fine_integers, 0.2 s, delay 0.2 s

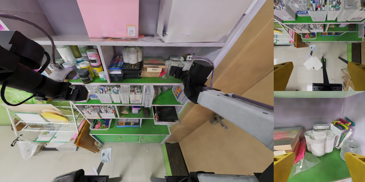R 500 -276 392, 98 -18 -3, -18 -98 -1, 88. L 272 286 364, 46 1 -89, 1 -100 0, 94. Camera 42 7 610, 74 0 -67, 0 -100 1
49989,-27623,39219,21610,-2058,20981,8775,27220,28618,36427,-30457,-170,-7404,9400

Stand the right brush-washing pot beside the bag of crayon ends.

53291,-28145,38528,21715,-2052,20754,8758,27245,28617,36448,-30450,-157,-7428,9400
